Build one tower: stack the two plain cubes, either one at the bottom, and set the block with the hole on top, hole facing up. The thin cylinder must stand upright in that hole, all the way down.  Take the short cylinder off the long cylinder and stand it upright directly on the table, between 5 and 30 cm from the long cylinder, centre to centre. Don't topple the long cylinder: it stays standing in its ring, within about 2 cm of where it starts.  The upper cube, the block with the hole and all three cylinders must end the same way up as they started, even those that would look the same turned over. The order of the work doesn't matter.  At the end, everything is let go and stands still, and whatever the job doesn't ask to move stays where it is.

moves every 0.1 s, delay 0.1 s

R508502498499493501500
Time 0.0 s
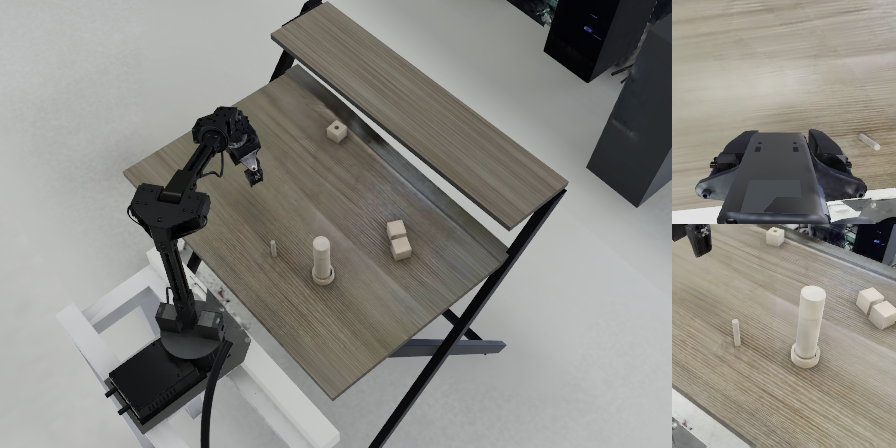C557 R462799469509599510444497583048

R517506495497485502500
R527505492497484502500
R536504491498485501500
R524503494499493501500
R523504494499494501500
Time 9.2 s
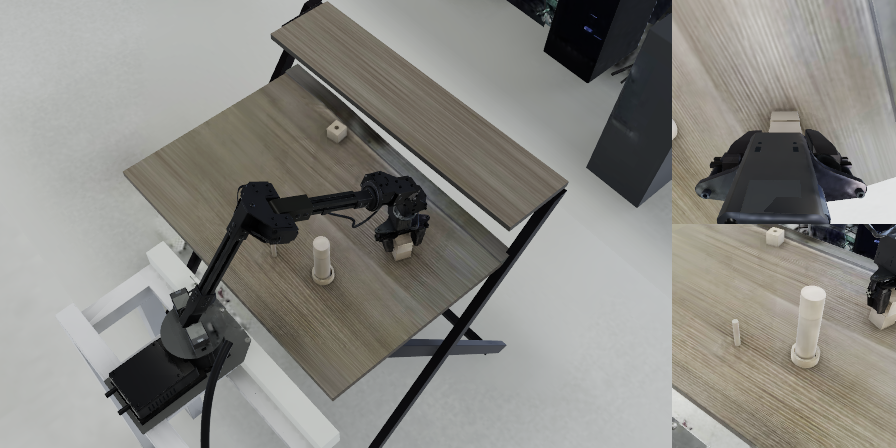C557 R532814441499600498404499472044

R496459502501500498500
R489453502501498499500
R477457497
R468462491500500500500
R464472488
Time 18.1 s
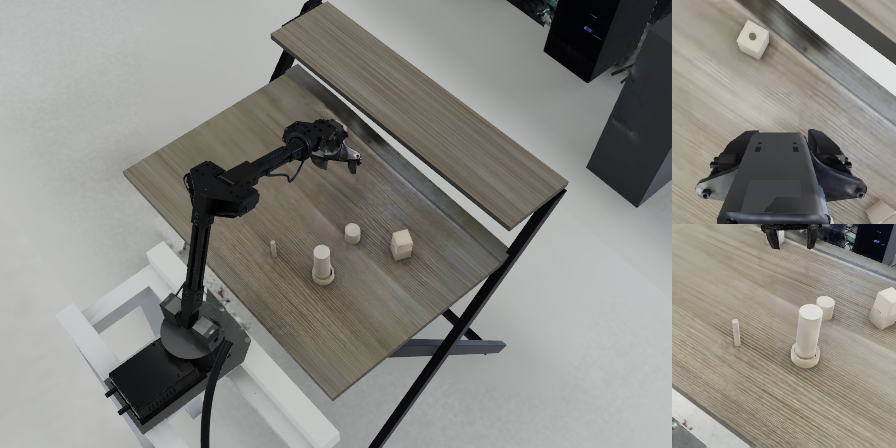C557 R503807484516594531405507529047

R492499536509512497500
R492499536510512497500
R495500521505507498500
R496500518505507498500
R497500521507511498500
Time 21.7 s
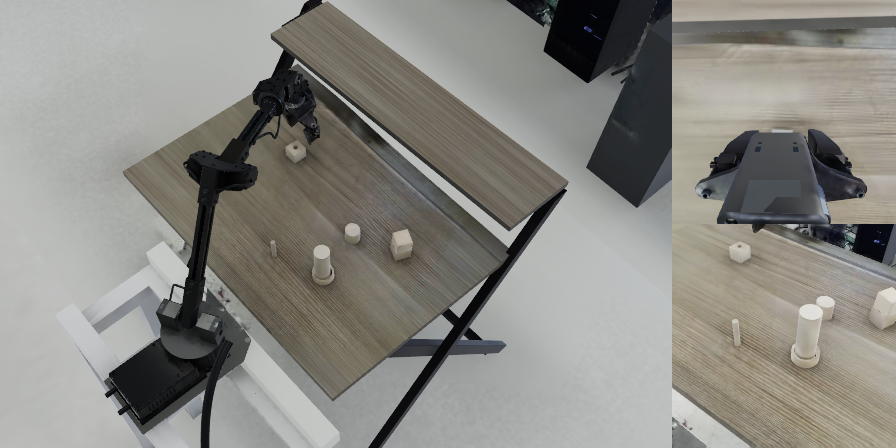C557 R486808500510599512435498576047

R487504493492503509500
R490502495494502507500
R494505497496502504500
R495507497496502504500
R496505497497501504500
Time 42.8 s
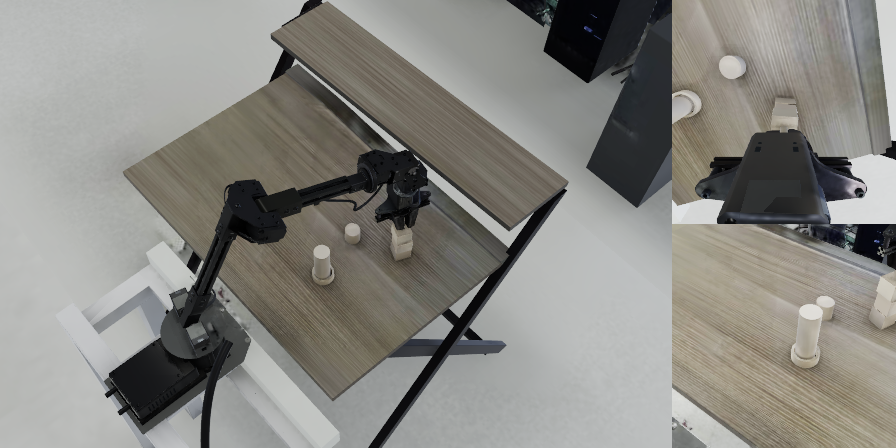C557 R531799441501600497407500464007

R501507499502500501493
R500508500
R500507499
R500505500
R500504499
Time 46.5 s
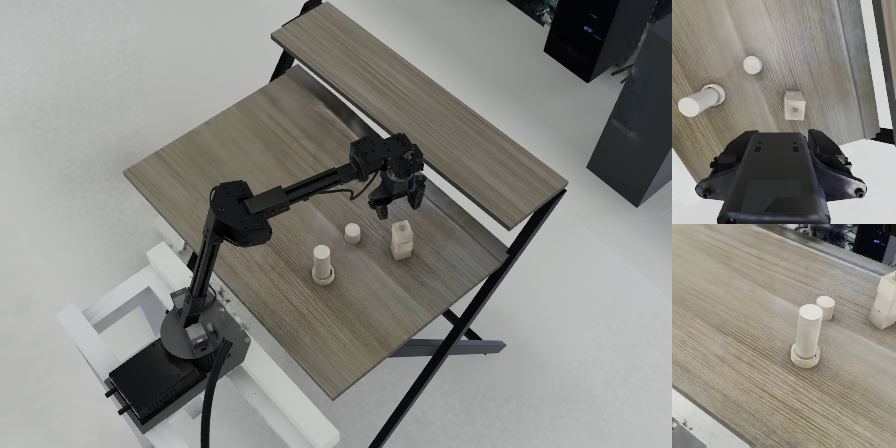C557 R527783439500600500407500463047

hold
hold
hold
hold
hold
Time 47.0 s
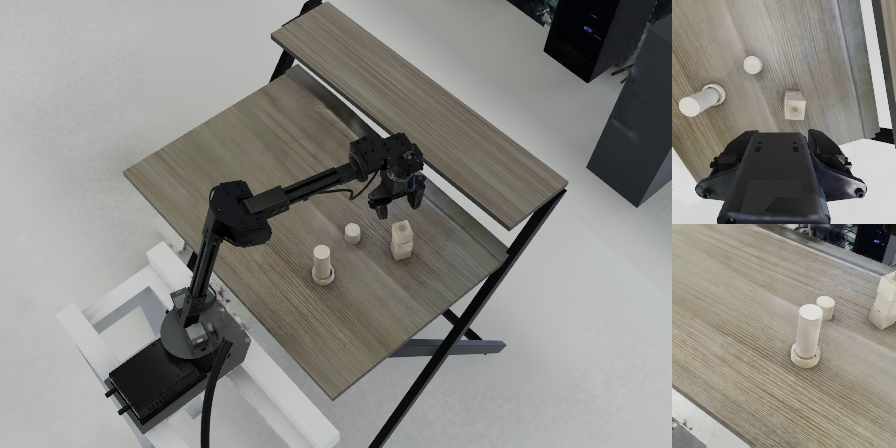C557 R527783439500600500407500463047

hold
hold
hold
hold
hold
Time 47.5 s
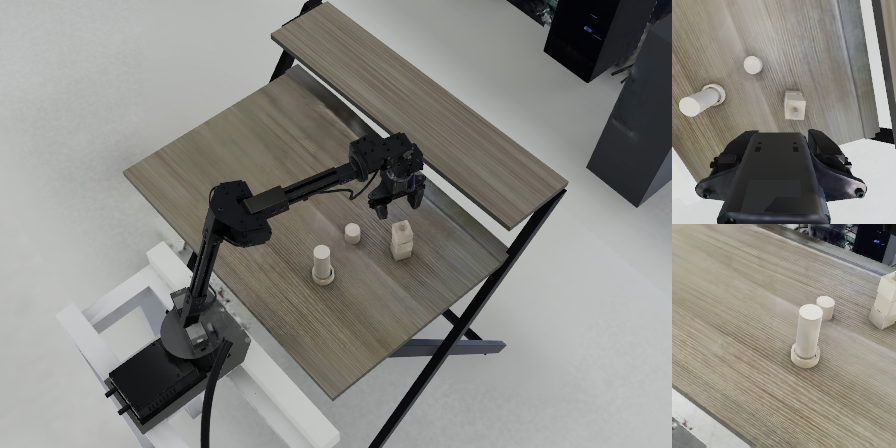C557 R527783439500600500407500463047

done
